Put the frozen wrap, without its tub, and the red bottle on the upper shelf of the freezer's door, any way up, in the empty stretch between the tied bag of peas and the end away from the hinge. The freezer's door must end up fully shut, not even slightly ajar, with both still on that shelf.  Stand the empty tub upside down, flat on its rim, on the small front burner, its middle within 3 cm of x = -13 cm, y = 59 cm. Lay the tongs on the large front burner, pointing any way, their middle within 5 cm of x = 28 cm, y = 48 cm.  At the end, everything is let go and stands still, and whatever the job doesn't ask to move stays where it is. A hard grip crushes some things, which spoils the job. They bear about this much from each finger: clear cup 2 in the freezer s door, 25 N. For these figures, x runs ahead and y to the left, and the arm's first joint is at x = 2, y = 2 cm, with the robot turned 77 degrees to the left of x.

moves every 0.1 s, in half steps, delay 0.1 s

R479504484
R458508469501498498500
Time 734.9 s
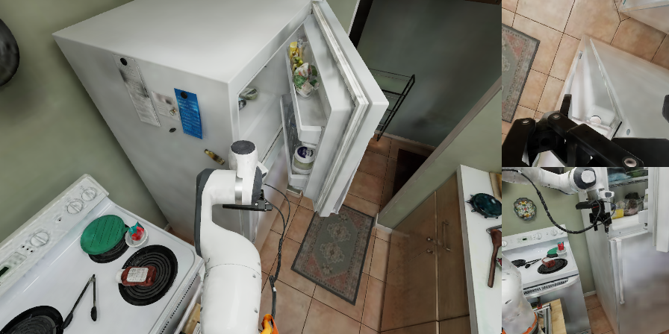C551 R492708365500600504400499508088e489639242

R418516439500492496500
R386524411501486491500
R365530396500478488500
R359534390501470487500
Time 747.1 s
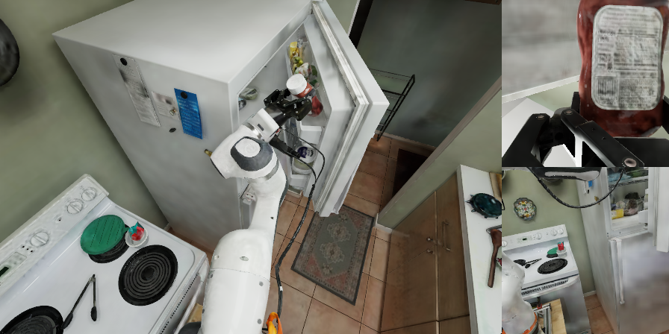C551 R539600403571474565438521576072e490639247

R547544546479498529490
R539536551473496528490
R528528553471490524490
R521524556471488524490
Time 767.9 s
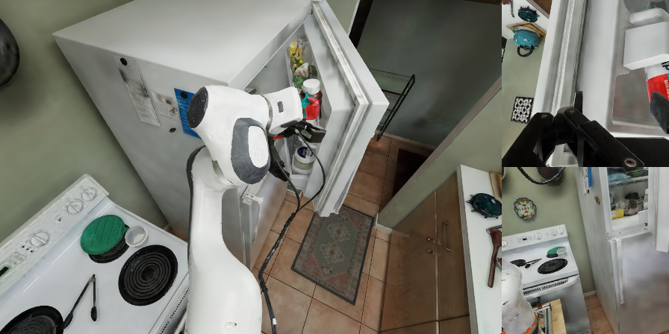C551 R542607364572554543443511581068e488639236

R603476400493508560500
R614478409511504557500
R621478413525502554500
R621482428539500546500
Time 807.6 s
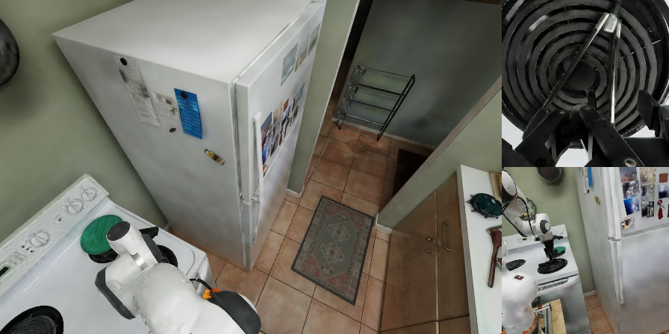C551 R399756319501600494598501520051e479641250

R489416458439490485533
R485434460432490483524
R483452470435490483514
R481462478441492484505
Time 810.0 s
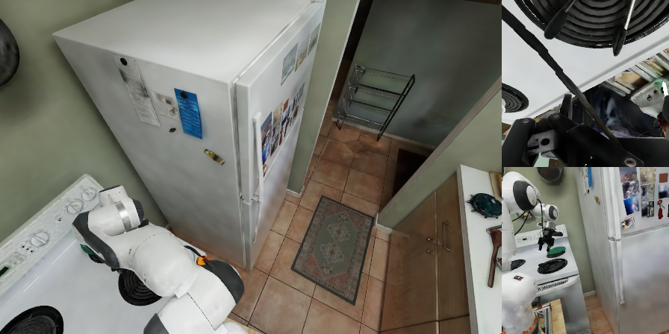C551 R396736307515582444596502529088e470648268

hold
hold
hold
hold
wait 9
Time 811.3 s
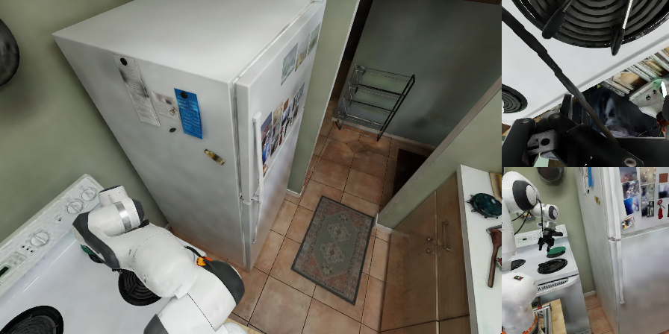C551 R397736307516582445596501529088e470648268

done
